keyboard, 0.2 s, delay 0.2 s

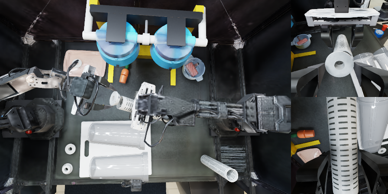R -6 595 46, -21 98 5, -25 0 -97, 48. L -87 532 72, 81 56 -18, -23 2 -97, 50. Camera 856, 5 99 14, 100 -5 0

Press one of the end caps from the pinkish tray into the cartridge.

R> x17 L> x15
